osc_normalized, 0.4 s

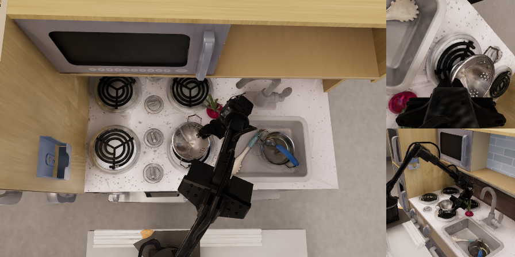R 316 -90 125, -21 42 -88, -47 75 47, 7. Camera 149 2 917, 22 -7 -97, -1 -100 7

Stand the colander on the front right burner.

[-0.003, 0.000, 0.000, 0.004, 0.006, 0.000, 0.28]
